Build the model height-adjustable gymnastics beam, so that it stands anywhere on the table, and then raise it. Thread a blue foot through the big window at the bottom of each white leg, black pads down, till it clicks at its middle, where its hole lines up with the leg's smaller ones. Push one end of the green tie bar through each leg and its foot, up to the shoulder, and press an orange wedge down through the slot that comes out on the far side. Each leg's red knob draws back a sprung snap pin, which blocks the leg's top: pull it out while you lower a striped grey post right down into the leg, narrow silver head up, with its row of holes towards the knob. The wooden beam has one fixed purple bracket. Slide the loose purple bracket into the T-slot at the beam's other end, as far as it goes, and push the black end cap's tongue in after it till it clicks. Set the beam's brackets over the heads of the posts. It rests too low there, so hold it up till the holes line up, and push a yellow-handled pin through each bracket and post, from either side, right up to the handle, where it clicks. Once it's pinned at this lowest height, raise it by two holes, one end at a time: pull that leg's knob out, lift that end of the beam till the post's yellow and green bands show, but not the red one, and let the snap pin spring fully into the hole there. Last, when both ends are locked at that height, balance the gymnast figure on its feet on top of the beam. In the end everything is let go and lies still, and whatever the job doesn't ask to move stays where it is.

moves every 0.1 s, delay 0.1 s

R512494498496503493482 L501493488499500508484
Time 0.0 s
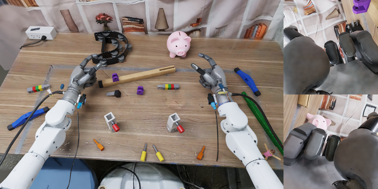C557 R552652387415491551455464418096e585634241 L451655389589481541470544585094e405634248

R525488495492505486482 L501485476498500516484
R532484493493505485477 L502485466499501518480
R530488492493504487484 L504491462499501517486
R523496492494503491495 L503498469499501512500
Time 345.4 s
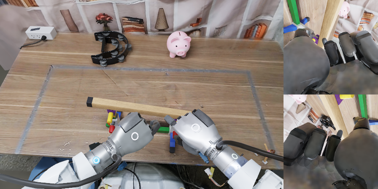C557 R521639307488589544538546419039e600613186 L499643310513577563568447551037e379615225

R515492509493507505500 L520518489507508503500
R515492510493507504500 L519520490506507503500
R517493511489509507500 L525519491512510504500
R514493511494507505500 L518517491507507503500
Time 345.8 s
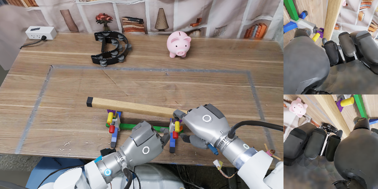C557 R527638309483593532525536410039e600615188 L507649306518566573576444533037e383621224

R514495512493507505500 L517518494507507503500
R515497512488509507500 L523519496512510505500
R518496519487511508500 L525526497513512506500
R514497519488510508500 L522523500512511505500
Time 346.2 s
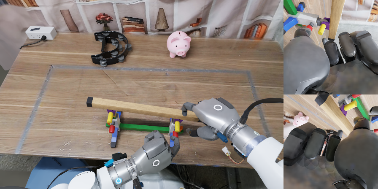C557 R533636313477595520511523403039e600618193 L516656304524555580582445513037e387625224

R509498514493507505500 L513515502507506503500
R504501515493506505500 L510511503506505502500
R502504516491507506500 L511509504507506502500
R503504517492507505500 L509510504506506503500
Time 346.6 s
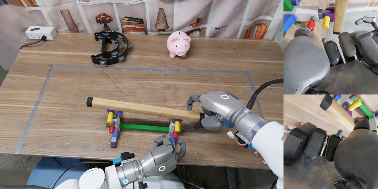C557 R536637318470595510499510401039e601622202 L522662304531546583585448497037e391629227

R499504512495504504500 L505505503503503501500
R498504510497502502500 L502502501
R497505508497502502500
R497504507497502502500
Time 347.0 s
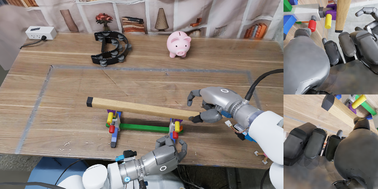C557 R536638323466594505493503400039e601623210 L523664305533543584586450492037e392630229

R498504507497502502500
R498504508498502501500
R498503506
R499502503
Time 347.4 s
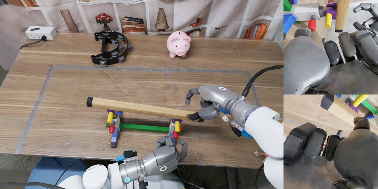C557 R535640325464593503491499400039e601624213 L523664305533543584586449492037e393630229

R501501502
R501500502
hold
hold
hold
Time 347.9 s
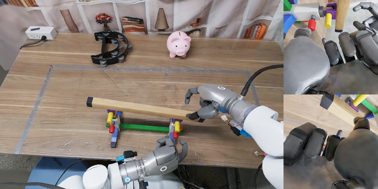C557 R535640325464593503491499400039e601624214 L523663305533543584586449492037e393630230

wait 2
R496511500499500501500 L503506509
R493520500 L506511517
R492523498 L505512519
R493519497 L503511515
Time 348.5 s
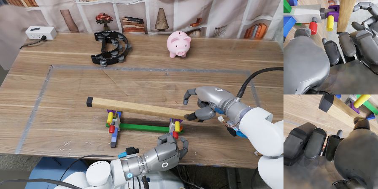C557 R534644326464593503490499400039e600625214 L525666309533543584586449492037e395632231

R494515497 L503509511
R496509498 L502505507
R497508498 L502504506
R497507499 L502504506
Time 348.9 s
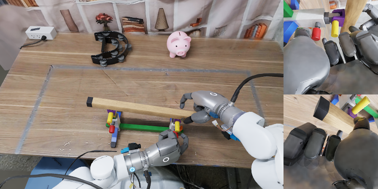C557 R532649326463593502490499400039e599626212 L526669313533543584586449492037e398634234

R497507498 L501503505
R498504499499500500490 L500501503500499500487
R499502499499500500490 L500501501500499500487
hold
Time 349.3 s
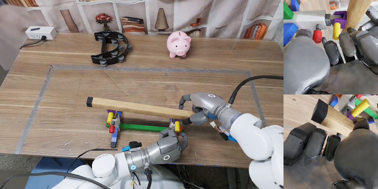C557 R531651326463593502490498400034e599626212 L527670315533543584586449492026e399634234

hold
hold
hold
R499499500500500500469 L500500499500500500477
R499499500500500500469 L500500500500500500477
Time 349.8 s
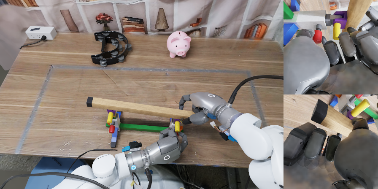C557 R531651326463593501490498400029e599626212 L527670315533543584586449492021e400634234

R500500500501500500476 L500500500500500500484
R500500500501500500476 L500500500500500500484
R500500500500500501476 L500500500500500500484
L500500497
